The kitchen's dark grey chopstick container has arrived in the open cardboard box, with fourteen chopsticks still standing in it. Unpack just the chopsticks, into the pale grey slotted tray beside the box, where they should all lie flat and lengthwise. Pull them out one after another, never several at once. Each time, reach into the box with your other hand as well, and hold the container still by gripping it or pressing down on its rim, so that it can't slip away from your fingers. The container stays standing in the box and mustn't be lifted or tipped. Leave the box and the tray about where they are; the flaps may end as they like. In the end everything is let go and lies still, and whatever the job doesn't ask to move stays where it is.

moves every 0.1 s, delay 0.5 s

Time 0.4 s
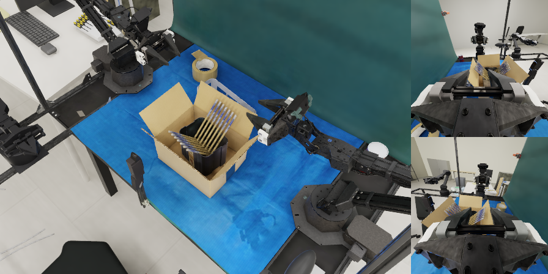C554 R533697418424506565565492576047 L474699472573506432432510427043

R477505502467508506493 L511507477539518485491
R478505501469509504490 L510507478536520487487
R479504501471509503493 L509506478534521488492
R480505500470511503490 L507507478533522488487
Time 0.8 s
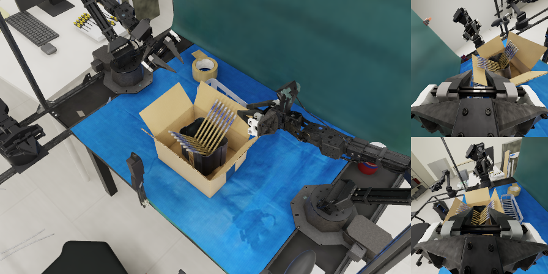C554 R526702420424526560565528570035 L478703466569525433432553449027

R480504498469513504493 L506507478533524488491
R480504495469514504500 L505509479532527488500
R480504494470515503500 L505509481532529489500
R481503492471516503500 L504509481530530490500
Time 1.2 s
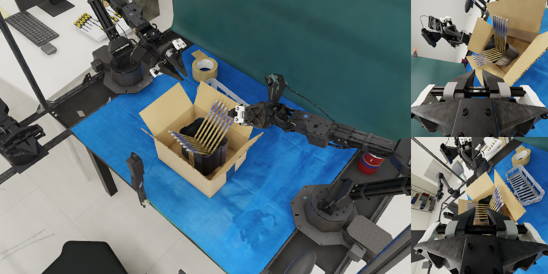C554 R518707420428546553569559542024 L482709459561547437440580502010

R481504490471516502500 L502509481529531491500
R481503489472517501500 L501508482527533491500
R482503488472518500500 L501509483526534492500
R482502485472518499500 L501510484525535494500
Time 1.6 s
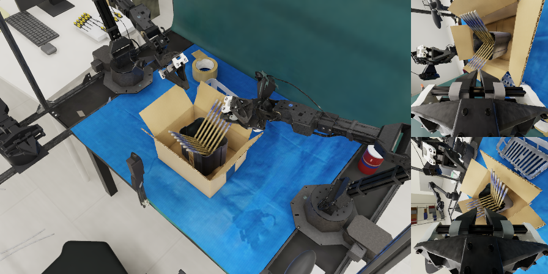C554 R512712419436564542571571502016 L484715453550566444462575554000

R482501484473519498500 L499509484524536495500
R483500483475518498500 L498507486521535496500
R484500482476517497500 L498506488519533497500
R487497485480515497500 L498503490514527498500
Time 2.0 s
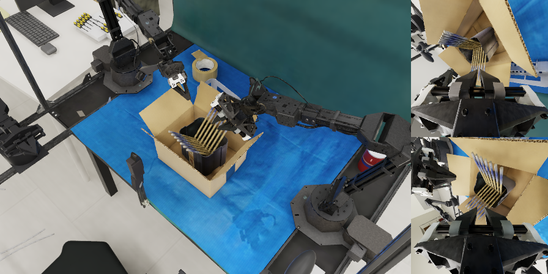C554 R506717416444577529566563459016 L486722448538581455499549587000

R489496487484512497500 L498501491511522499500
R491493490490508499500 L498497493506515499500
R493492493494505500500 L499495495504510499500
R495490496498502501500 L500492496501505499500
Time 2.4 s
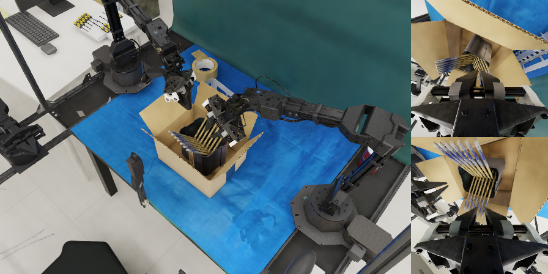C554 R501721410453587513553540425016 L486728443526592469542519589000

R497490498 L500491496499503499500
R498490499 L499490496
R498489498 L499490496
R498489498 L500490497
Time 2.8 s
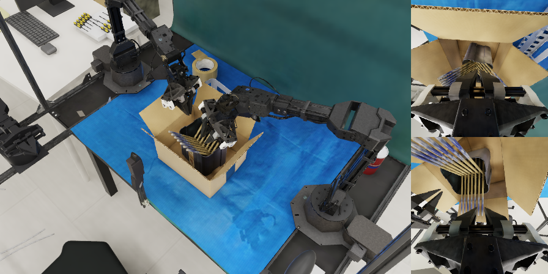C554 R498723407459591502542522412016 L485732442519596477562506578000

R498490499 L500490497
R499492500 L499491497
R500494500 L499492498
R500496500 L499494499
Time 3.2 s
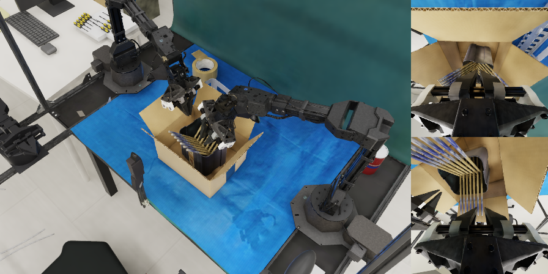C554 R498723406460592501541520411016 L485732441518596479564505576000

R500498500 L500496500
hold
hold
hold
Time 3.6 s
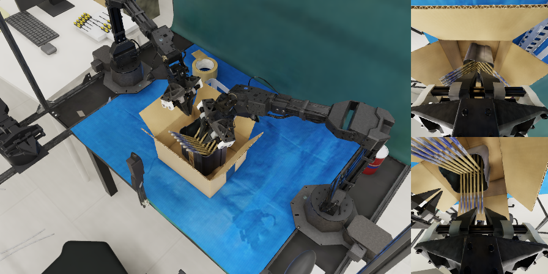C554 R497722406459591502541520411016 L485731441518596478565505576000

hold
R500502500499500501500 L500505501
R500503501 L500508502
R500508502498498501500 L499514504
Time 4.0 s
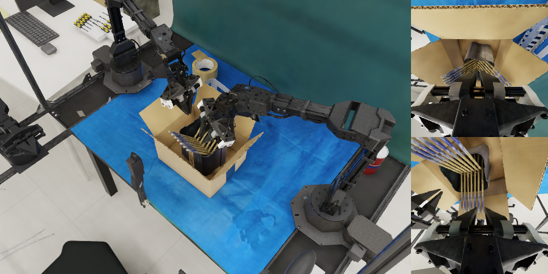C554 R497721406458591502541521411016 L485730441519595477565506575000

R501513504497497500500 L498521507
R501518505496498500500 L498524507
R501523506496499499500 L498524506
R500523505497500498500 L499523505
R499523503498500497500 L499522504
R500521502498500497500 L499519505
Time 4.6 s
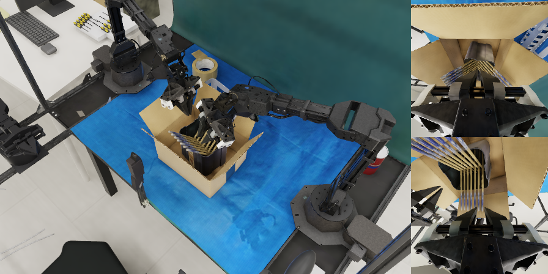C554 R496720405456590501542521412016 L485731440520595476566506575000

R501518501 L499517505
R503514502 L499517504
R504512501 L500516504
R504511501 L500516504
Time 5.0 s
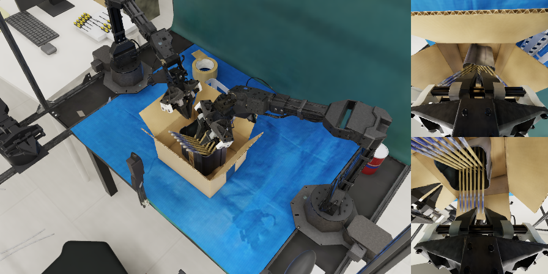C554 R494724406454589497544520412016 L485736441520595475566506575000

R504511501 L499516504
R504511501 L498514505
R503509501 L499512505
R502505502 L499511505
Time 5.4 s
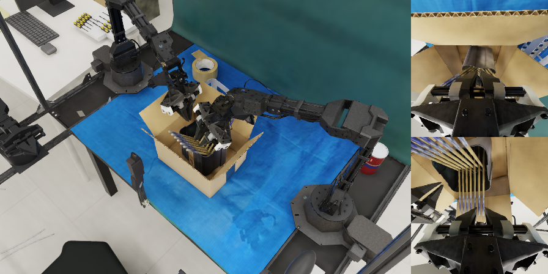C554 R494726406454589497544519412016 L485739441520595474566506575000

R502503502 L499511505
R501501501 L499510505
L499510505
L500507504
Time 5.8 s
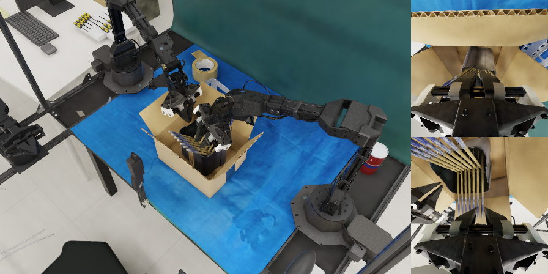C554 R494728406456590496545518412016 L485740440520595474566506575000

L500505503
L501503502
L500501501
L500501501
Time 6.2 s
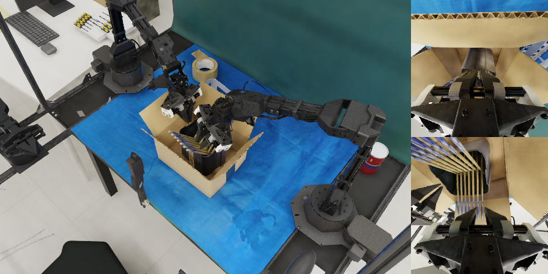C554 R495729406456590496545517412016 L485741441520595475566506575000

L500501501
L500501501
L500501501
L501501501
L501497501
L501494501
L502491501
L502490500
L502489496
L501489495498501498500
L502489494498501498500
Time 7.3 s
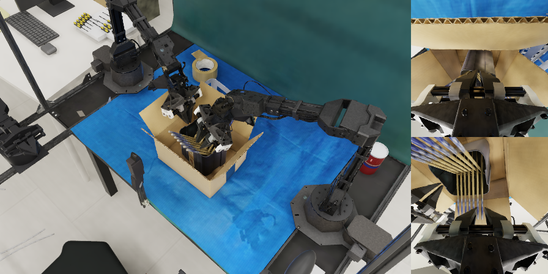C554 R495729406457590496545517412016 L485742441519595476566506575000

L502489494498501498500
L501490494498501498500
L501489494498501498500
L500491495
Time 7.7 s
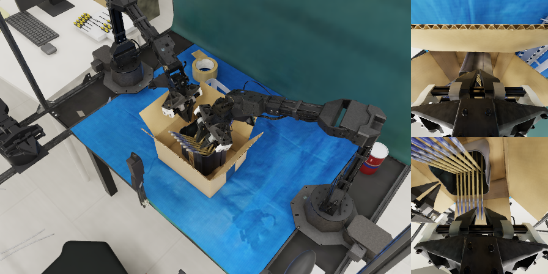C554 R495729406457590496545517412016 L485743443517596478565505576000

L500493497
L500495497
L499498498
L499499498
hold
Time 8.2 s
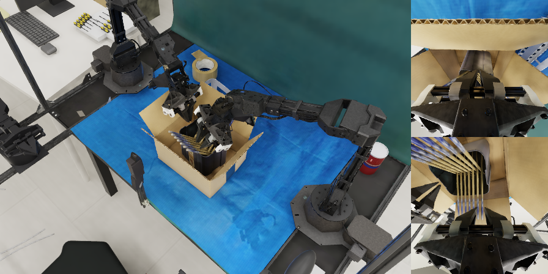C554 R495729406457590496545517412016 L485742443518596478565505576000

hold
hold
hold
L501504500
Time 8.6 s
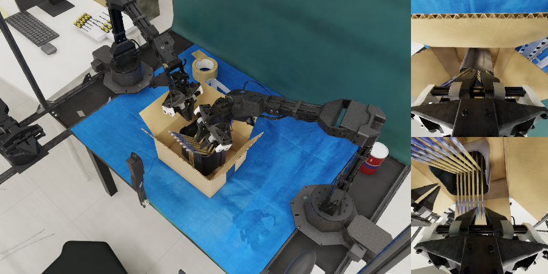C554 R495729406457590496545517412016 L485740442519595477565505576000

L502507498
L502509499
L501512499
L500513500
L500514501
L499512502
L497510503
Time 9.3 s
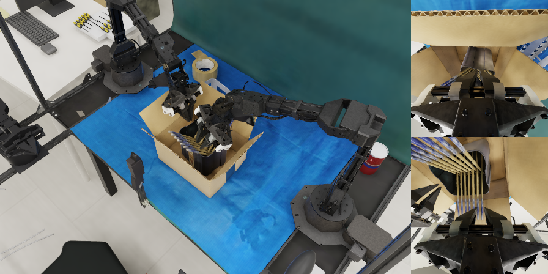C554 R495729406457590496545517412016 L486740441520595476566506575000

L498509504
L497509504
L498508503
L498507503
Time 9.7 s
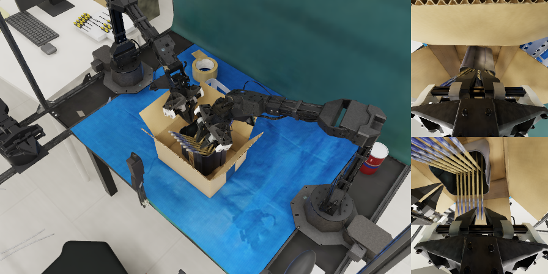C554 R495729406457590496545517412016 L486741440520595475566506575000

L499506502
L499506502
L498506502
L499506502
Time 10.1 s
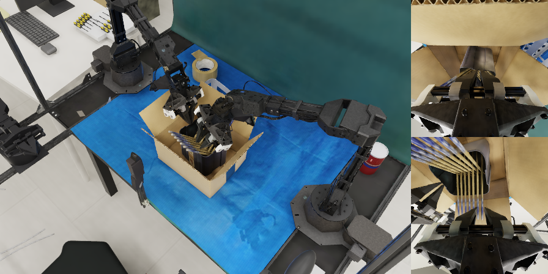C554 R495729406457590496545517412016 L486742440520595475566506575000

L498506502
L499506502
L498506502
L498506502
L499506502
R498507498 L499506502
R496513496 L499506502
R494519493 L499506502
R494524490 L498506502
R495521489 L498506502
R496517489 L499506502
R499512492 L499506502
R500509492 L498506502
R500507492 L499506502
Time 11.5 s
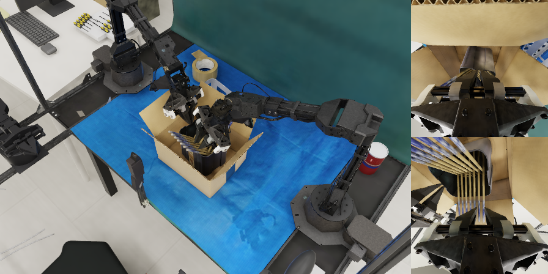C554 R493732407456590497543518412016 L486742440520595475566506575000

R501507492 L499506502
R501506492 L499506502
R501506492 L499506502
R500504493 L499506502
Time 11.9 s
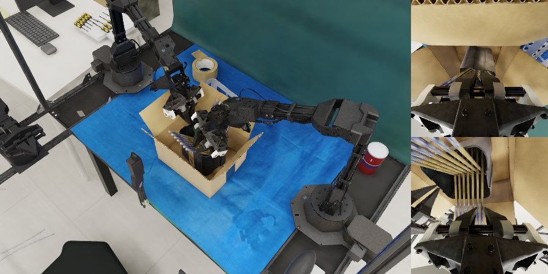C554 R492735406455589497543519412016 L486742440520595475566506575000

R500504493 L499506502
R500504493 L499506502
R500503494 L499506502
R500503494 L499506502
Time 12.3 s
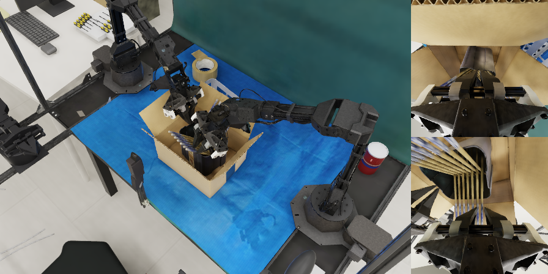C554 R492736406455589497543519412016 L486742440520595475566506575000

R500503494 L499506502
R500503494 L499506502
R500503494 L499506502
R500503494 L499506502
R500503494 L499506502
R500503494 L499506502
R500503494499500499484 L499506502
R500503494499500499484 L499506502
R500504493499499499494 L500507503
R500504494 L500507503
R501504494 L500506503
R500503494 L500507503
R498496492 L500507503
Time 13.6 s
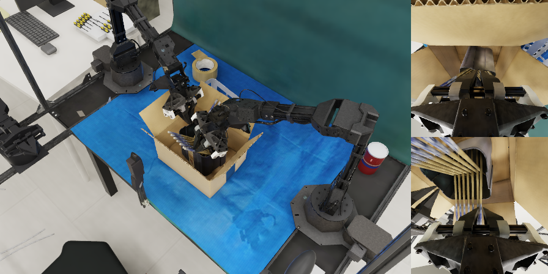C554 R492736406455589497543519412005 L486742440520595475566506575000

R495490491 L500507503
R491477486 L500506503
R485464482 L500506503
R479450482 L499506503
R477441484 L499506503
R480438492504497503496 L499506503
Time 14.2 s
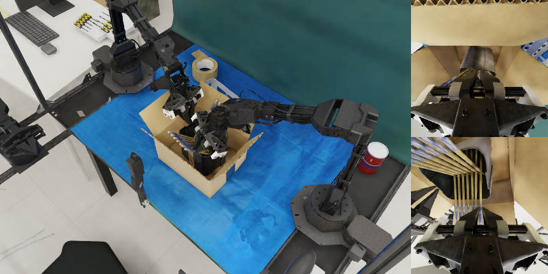C554 R492736406456590497543519412004 L486742440520595475566506575000

R483440499507494503496 L499506503
R494444514512488501496 L499506503
R503449525517482499496 L498506503
R515456538521478497496 L498506503
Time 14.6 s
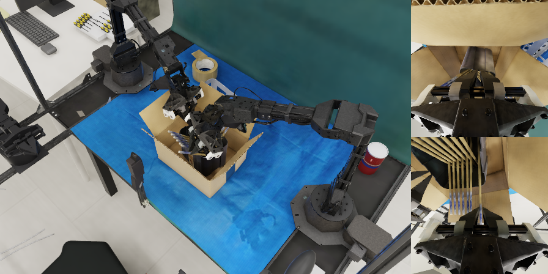C554 R487727398459591494545515412004 L486742440520595475566505575000

R522462547523477496496 L498506503
R531472557523477497496 L499505503
R536480561522476497496 L499505503
R540490565520475498496 L499505503
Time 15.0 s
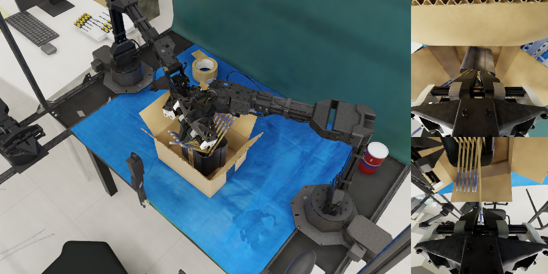C554 R483709396459591497557522421004 L486742440520595475566505575000

R542498566518474499496 L499505502
R542508566515474500496 L499505503
R542514565514474500496 L498506503
R540517564513474500496 L499505502
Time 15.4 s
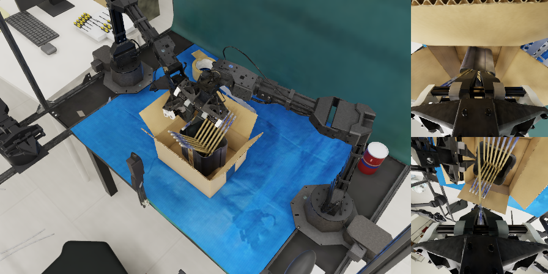C554 R490701409465593507581534453004 L486742440520595475566505575000

R539521563512474500496 L499505502
R538527562511475499496 L499505503
R538530562511475499496 L498506503
R534534557511476499496 L499505502
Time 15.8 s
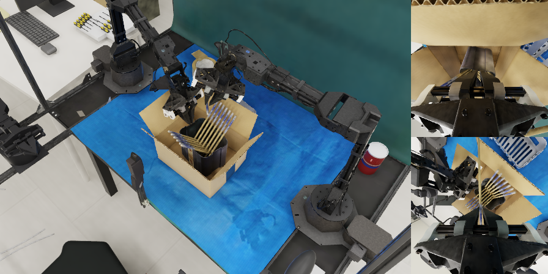C554 R503705430465593512593536495004 L486742440520595475566505575000

R531536553511477499496 L499505502
R525531544510481500496 L499505503
R522526537509485500496 L499505502
R516514529507491501496 L499505503
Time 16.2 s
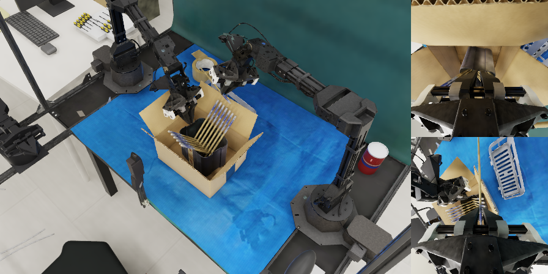C554 R514713448463592511589533531004 L486742440520595475566505575000

R512506522505496502496 L498506503
R508497516504500502496 L499505503
R505491513504502502496 L499505503
R505489511503502502496 L499505503
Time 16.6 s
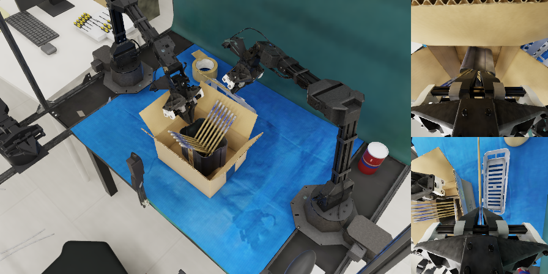C554 R524729464463592508574524562004 L486742440520595475566505575000

R505489510503502502496 L499505502
R505489510503502502496 L499505502
R505488511503503502496 L499505502
R505490509503502502496 L498506503
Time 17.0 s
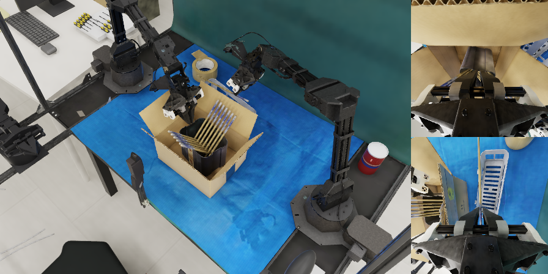C554 R527736469462592508567521571004 L486742440520595475566505575000

R503492505 L499505502
R501494503 L499505502
R500495500 L499506503
R500495500 L498506503
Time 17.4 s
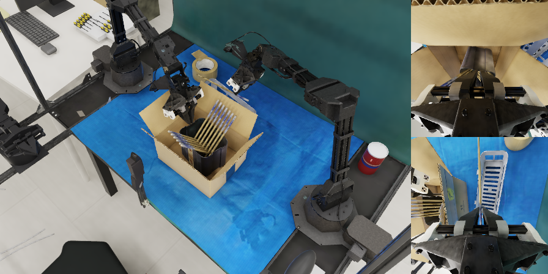C554 R527736470462592508567521571004 L486742440520595475566505575000

R500495500 L499505502
R500497500 L499505503
L499505502
L499505502
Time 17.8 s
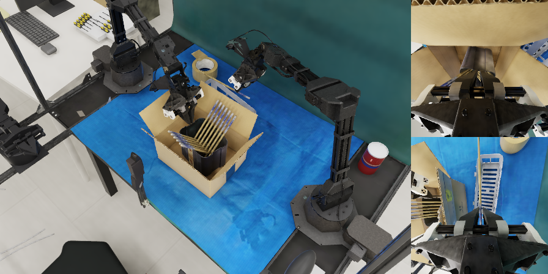C554 R528734472461592510568521571004 L486742440520595475566505575000

L499505502
L499505502
R501506499499501499496 L499505502
R503512498 L499505502
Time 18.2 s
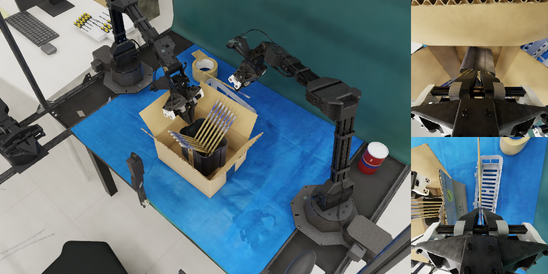C554 R528733472461591511568520571004 L486742440520595475566505575000

R507528495497502497496 L498506503
R510543492495503496496 L498506503
R508552492494503495497 L499505502
R504559492494502493497 L499505503
R501557492496500494497 L499505503
R498552491498499495497 L499505502
R495546490501499497497 L499505502
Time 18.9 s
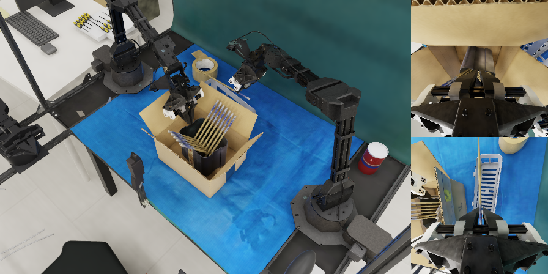C554 R529736472462592512569520570004 L486742440520595475566505575000

R494543490503498498497 L499505502
R495539490505498500497 L499505502
R497537491506498501497 L498506503
R498531491504499501497 L499505502
